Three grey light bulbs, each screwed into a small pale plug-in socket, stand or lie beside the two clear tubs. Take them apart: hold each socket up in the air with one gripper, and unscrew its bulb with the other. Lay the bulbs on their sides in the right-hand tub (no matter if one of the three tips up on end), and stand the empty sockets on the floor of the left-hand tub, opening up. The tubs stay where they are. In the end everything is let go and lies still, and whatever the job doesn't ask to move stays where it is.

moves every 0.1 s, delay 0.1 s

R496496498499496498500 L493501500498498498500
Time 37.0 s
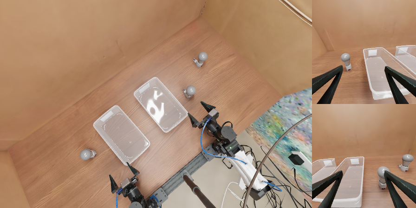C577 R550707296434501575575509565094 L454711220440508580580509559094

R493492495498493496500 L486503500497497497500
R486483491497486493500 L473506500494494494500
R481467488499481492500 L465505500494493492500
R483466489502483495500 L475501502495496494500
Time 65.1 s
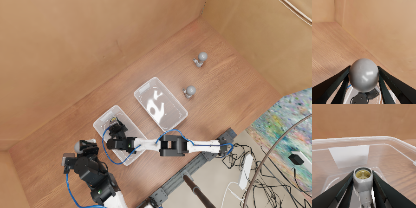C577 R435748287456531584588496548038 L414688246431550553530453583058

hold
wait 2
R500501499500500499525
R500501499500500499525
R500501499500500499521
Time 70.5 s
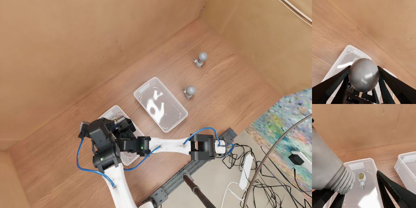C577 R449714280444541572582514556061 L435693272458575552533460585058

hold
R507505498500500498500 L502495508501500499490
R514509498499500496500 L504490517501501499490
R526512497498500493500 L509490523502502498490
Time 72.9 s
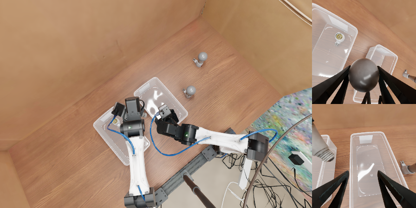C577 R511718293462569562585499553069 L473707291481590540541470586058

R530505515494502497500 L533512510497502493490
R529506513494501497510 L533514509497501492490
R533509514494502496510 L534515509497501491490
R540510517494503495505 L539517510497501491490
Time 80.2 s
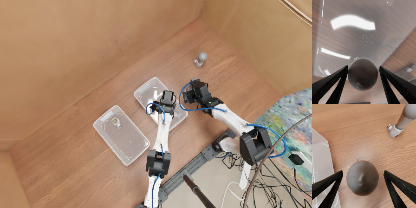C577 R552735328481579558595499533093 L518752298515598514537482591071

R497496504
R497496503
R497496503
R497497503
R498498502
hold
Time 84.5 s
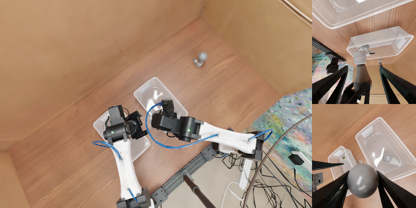C577 R500698283460582541592535519058 L484703274547583530454494589071

R487495492501504504490 L493489486499494494500
R490495495501504503490 L495491487499495495500
R492495496501504503490 L496491489500495496500
R495496498502503502490 L498492491501496497500
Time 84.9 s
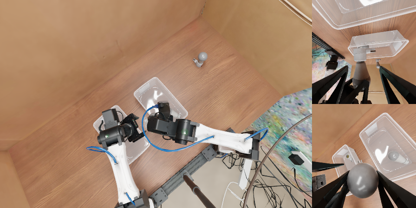C577 R496698280458581540591539517058 L481701272549582531450497586071

R495496497502503502490 L498492490500496497500
R494496497502502502490 L497493489500496496500
R493496496502502502490 L496493489500495496500
R494496497502502502490 L497493489500496496500
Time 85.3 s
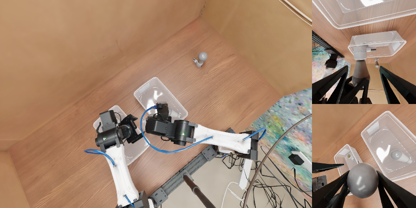C577 R494698279457581539590540517058 L480700270549581533447498585071

R496496498502503502490 L500494491500497497500
R498497500502503501490 L501496492500498498500
R499497501502503501490 L501496493
R500497501503502501490 L501496493
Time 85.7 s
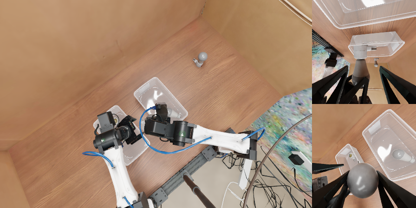C577 R493697278456581539590541516058 L479700270550580533446498584071

R500497501503502500490 L501496493
R501498501503502500490 L501497494
R501498501 L501498497
R501499501
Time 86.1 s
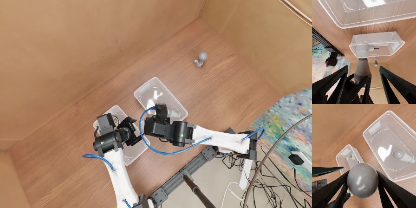C577 R493697278456580541590541516058 L480698268550580534445499584071

hold
hold
hold
hold
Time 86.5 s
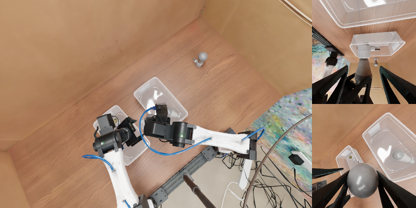C577 R493697279456579542590541516058 L480699268550580534445499584071

hold
L504508503500501499500
L508516505
L512521508501502499500
L514519507
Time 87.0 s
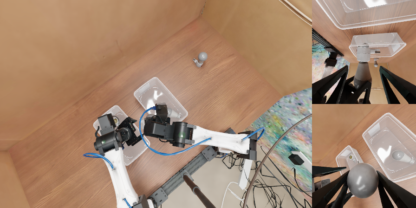C577 R493697279456579542590541516058 L480704269551579534444500583071

L517515506501503499500
L516510506501503499500
L513506505
L511504505
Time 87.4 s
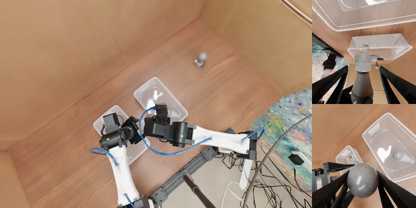C577 R493697279456579542590541516058 L483709271552579533446500584071

L511505504
L511505504
L511506504
L511505505
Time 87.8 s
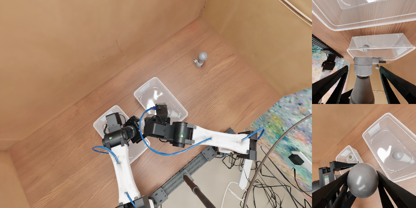C577 R493697279456579542590541516058 L485711271552578533446500584071

L510503504
L508502503
L507501502
L506500502
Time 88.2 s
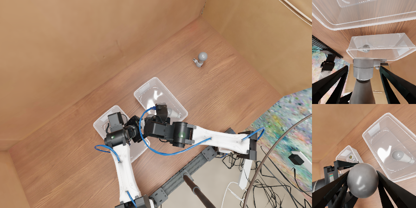C577 R493697279456579542590541516058 L486712272552578533446501584071

L506499502
L506499502
L506499502
L504499502
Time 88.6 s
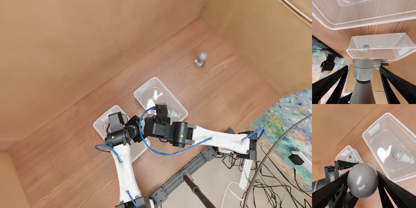C577 R493697279456580542590541516058 L487712272553578533446500584071

L502499501
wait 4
L501499502
L502499503
L502500503500500501460
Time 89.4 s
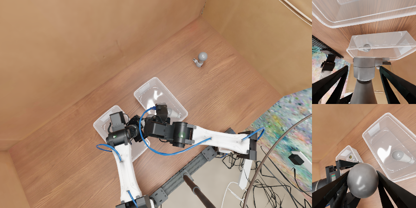C577 R493697279456580542590541516058 L488712273553578533447500585071

L500499503500500501460
L499499502500500501460
L499499501500500500460
L499499501500500500460
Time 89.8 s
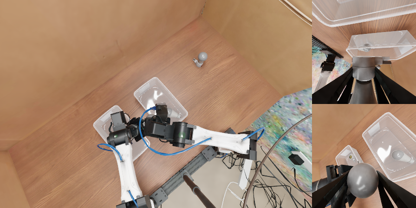C577 R493697278457580542590541516058 L488712273553578533447500585041

L499499502500500500460
R500500500501496501490
R500500500503493502490 L499499502499501500490
R500500500506485504490 L499499502499503499490
R503502499508479504490 L503501501498505498490
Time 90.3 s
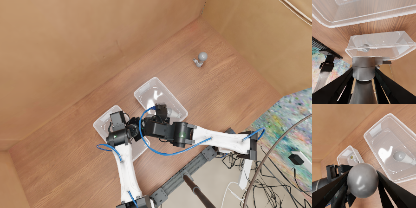C577 R492695279451576542587544521058 L486711273550580534447498584041

R505505497510475502490 L506505502498506496490
R505507497510473501490 L507507502497507494490
R505507496511472501490 L507507502497507494490
R505506496511472502490 L507506502498507494490
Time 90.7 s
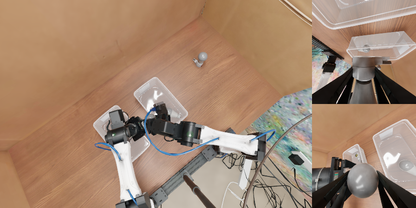C577 R491695279437568536576547544058 L486710273551581529450500587041

R505506496512471502490 L506506502498507494490
R504506495512471502490 L506506501498508494490
R505505495513471502490 L505507502499508494490
R505505495513471503490 L505507501499508495490
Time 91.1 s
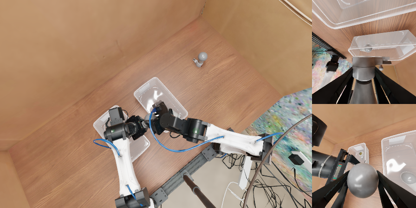C577 R491694279425561526559545567058 L487710273554580525454504589041

R506503495513471503490 L505508501498508495490
R506501496514471504490 L505509500498508495490
R506499496514471504490 L504510500498508496490
R506498496515471505490 L503512499497508496490
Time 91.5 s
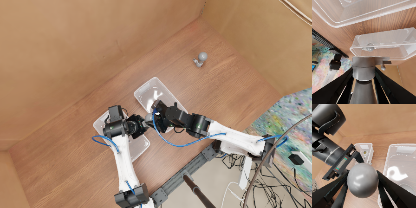C577 R491693278418556511537539584058 L488710273558579521457507590041

R506496496515472506490 L502513499497509497490
R505496496515472507490 L501515499497509497490
R505497498513476507490 L500517499497508498490
R504497498512479506490 L499518499496507499490
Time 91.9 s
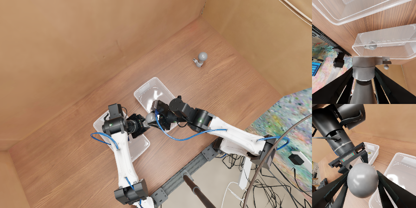C577 R492692278414550495512530595058 L489709273562577517463510592041

R503498499508486505490 L498517499496505500490
R502498500506491503490 L498516499497504500490
R502498500504495503490 L498515499497502500490
R501498501503496502490 L498515499497502500490
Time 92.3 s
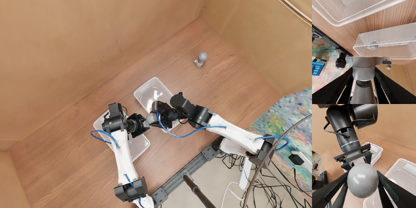C577 R492692277413549489502525597058 L489710273563576515466510594041

R502498501502497502490 L498514499496501500490
R502497501502497502490 L498513499497501500490
R501495500501498502490 L498508499
R501494499501498503490 L498506498
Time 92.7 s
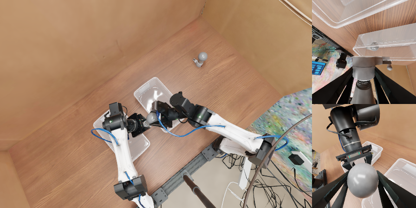C577 R492693278414549488501524597058 L489712273564576513468511594041

R500494499 L498505498
R500495498 L498504498
R502499498
R502502499 L502494500
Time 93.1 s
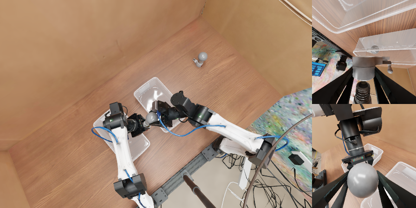C577 R492690278412546487498522597058 L488715273562578510468514594041

R502504500 L502493500
R502504500 L502493500
R501504500 L502493500
R501503501 L502493501
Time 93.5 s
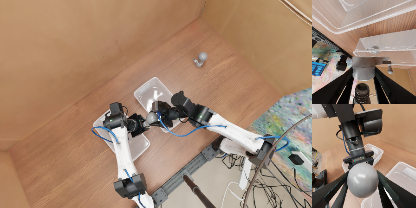C577 R492690277412546487498523597058 L488715273562578510468514594041

R501503501 L502493500
R500503501 L502494500
R500502501 L501494500
R500502501 L500494500
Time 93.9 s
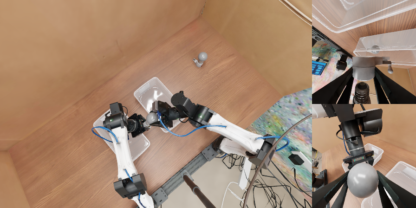C577 R492690277412546487498523597058 L489715273563577510468514594041

R500502501 L500494500
L500495500
L500497501
hold
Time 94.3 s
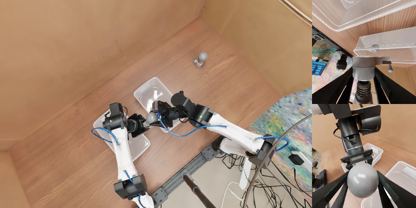C577 R492690278412547488499523597058 L489713273563577511468513594041

hold
hold
R502497500 L499502500
R504493502 L499503500
R505491507498502497490 L494506497500502502490
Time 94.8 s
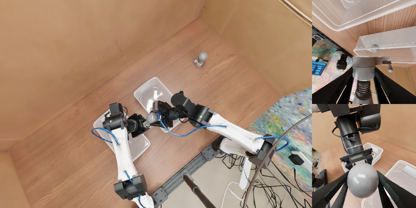C577 R493692277414549487499524597058 L489713273563577511468513594041

R505487514497504496490 L489510494500503503490
R503495520494506492490 L482510489503508506490
R500506525491508488490 L474510483504511509490
R499518528488510485490 L472505476506514511490
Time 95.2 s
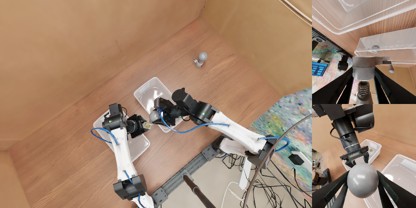C577 R496691281419557488508531595058 L486715271562578510471510595041

R500521530488511484490 L474500471507516512490
R502520530488511484490 L478499469507518511490
R502519529489511484490 L479501468507520511490
R503520528489511484490 L479509468505521510490
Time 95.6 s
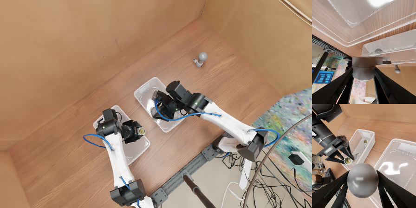C577 R499700289433573486529543586058 L479714261556583507487501599041

R504521528489511484490 L479514468503521510490
R504522527489512483490 L479517469502522509490
R504522526489512483490 L478517469501522509490
R504524524488511483490 L478517472500522509490
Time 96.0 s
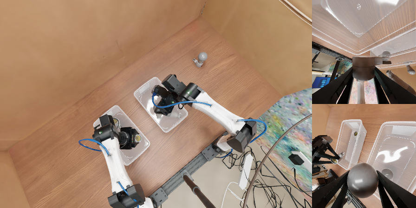C577 R502707295447583482546546576058 L475718254552586500503498600041

R504525524488512483490 L478517474500522509490
R503527522488512483490 L480518478499523508490
R502528520488512483490 L480518480499523507490
R500530517488511483490 L483521484498523505490
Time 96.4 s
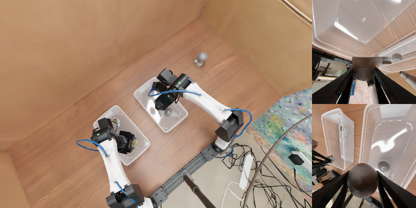C577 R504715299463589474564545562058 L470722249545589492523497597041

R499533515487511483490 L486526485496523503490
R497537511487511482490 L491532488493522500490
R495540508486511482490 L495539490491522498490
R493543505486512482490 L500545492489519494490
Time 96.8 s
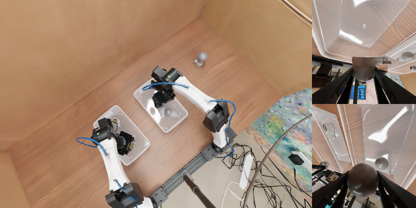C577 R504725302478591464578539549058 L468727247542589484540497592041

R492545502486512482490 L503546493490517491490
R494532501490508488490 L504536494492513492490
R494529501492508490490 L504532494493509492490
R493526500492507491490 L504529494493506491490
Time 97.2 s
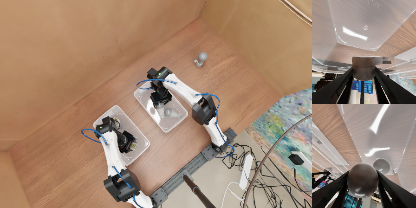C577 R504736303488588454588531536058 L469736246546585474550500587041

R493528500492507491490 L505531494493504490490
R494526498492506493490 L505527495493503491490
R495523497494504495490 L504524495494503492490
R495518497496503498490 L503522496495503494490
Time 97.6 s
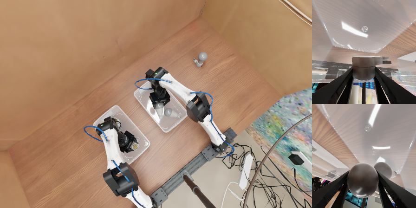C577 R503743303492586450593525528058 L470741245551581470552500586041

R495517497496502499490 L502522496494502494490
R495518496496502499490 L501521496495502495490
R496520496495502499490 L501520496495502495490
R496520495495501498490 L500519497495502496490
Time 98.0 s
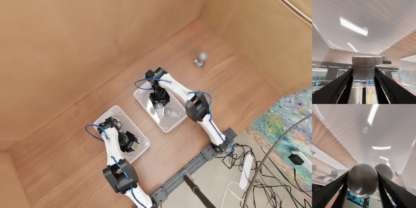C577 R503744304492586450594524526058 L471745245553578467552500585041

R497518494495501498490 L499517497496502496490
R496518496496501500490 L499517498496502497490
R495516496497500501490 L498516498497502497490
R497514495496500500490 L498514498497502498490
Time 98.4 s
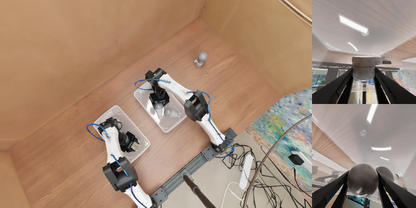C577 R503747304492586450594523525058 L472747244555576465553501585041

R499513493495500499490 L498513499497501498490
R498513493495500499490 L498512499497501498490
R498513494496500500490 L498512499497501498490
R498513494496500500490 L498512499498501498490
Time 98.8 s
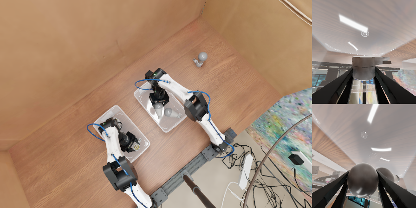C577 R503748304493586449594523525058 L472747244555576465553501585041

R499510494496500499490 L497511499498501498490
R499507495497500499490 L498509499
R499504497 L498505499
R498500499 L498502500
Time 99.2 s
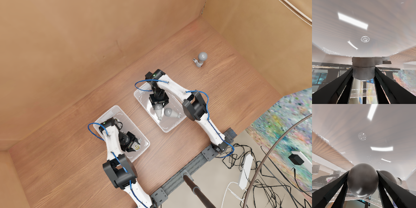C577 R502751303493584446594523524058 L471750244556574463554502584041

hold
hold
hold
hold
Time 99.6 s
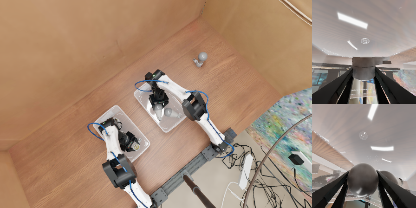C577 R502750302493584446594523524058 L471750244556574463554501584041

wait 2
R500499500500500500515 L500500499499500501522
R500499500500500500515 L500500499499500501522
R500499501500500500513 L500500499499500501519
hold
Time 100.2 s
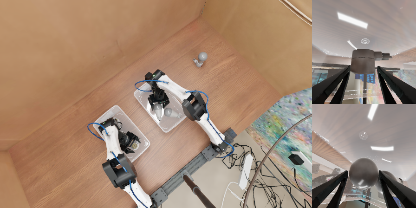C577 R502750302493584446594523524071 L471750244556574463554501584061

hold
hold
hold
hold
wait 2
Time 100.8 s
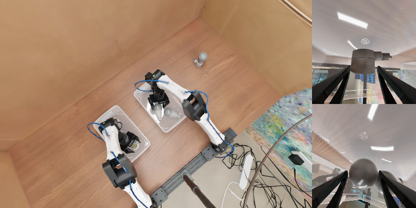C577 R502750302493584446594523524071 L471750244556574463554501584061

R500491501504499501500 L501495500502500500500
R500483500507499501500 L501491501503500500500
R503469500513498502500 L501484502506500500500
R506454501519498502500 L501477502509500500500
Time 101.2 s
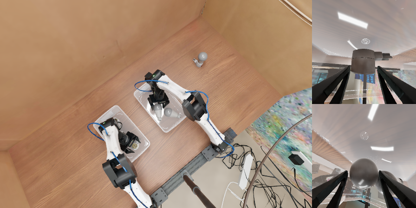C577 R502748302493586450594523526071 L471750244556575463553502585061

R507451503519499502500 L501474502509500500500
R512449507522501502500 L502466504512498500500
R518454509524503501500 L504462504514497499500
R525457513526506500500 L506458505516495498500
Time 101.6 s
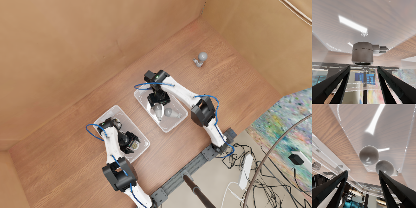C577 R503734303488593467592523531071 L471744245555577469553497585061

R528457517527507500500 L507456506517494497500
R534466523527509500500 L509457508517493495500
R538475529527510500500 L511460510516492494500
R543486532526511498500 L513465512514491493500
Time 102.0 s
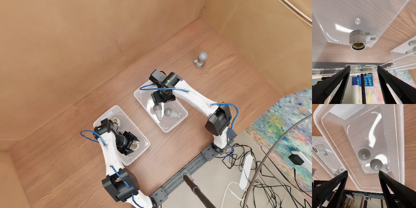C577 R509722310479598498592520532071 L472732248558580485546483587061

R547492537525512497500 L514468514513491492500
R541495530519510496500 L512474511510492493500
R541498529518509496500 L512476514509492492500
R540501532519508497500 L512476518510492492500
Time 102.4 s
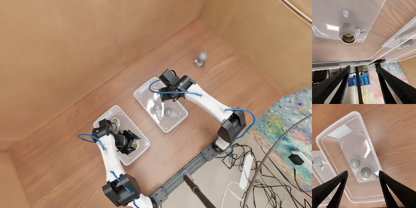C577 R517721318479596517595516527071 L475728250563577492540476589061

R541501530518507496500 L510476519510492493500
R543501530519507496506 L510475523511492493500
R542502531520507496506 L511474526512492493500
R542502528518508495500 L511476525511493493500
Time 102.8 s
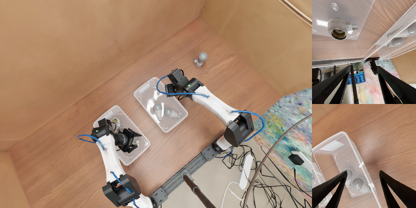C577 R525723329478591536596514524076 L477724255568573501531470590061

R543503528518508494506 L511475526511493492505
R544504529519508495506 L512475528511493492505
R543503527517508495500 L512478527511494492500
R545503526517509494506 L513479527510494491500
